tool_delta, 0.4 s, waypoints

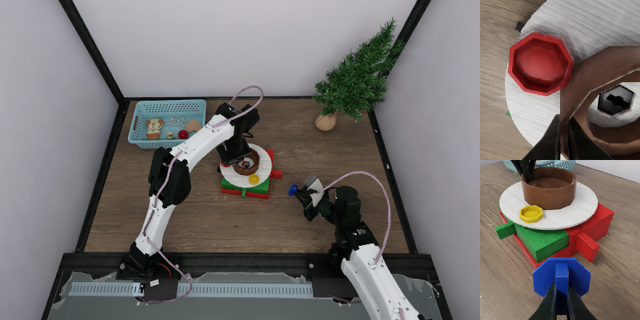R 169 828 378, -65 38 66, 71 0 70, 7. L -40 835 498, -2 100 -2, 92 2 39, 5. Camera 952, -2 85 52, 100 2 0

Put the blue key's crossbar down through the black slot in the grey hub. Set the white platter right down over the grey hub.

R500500500500500500493 L495504493497501498495
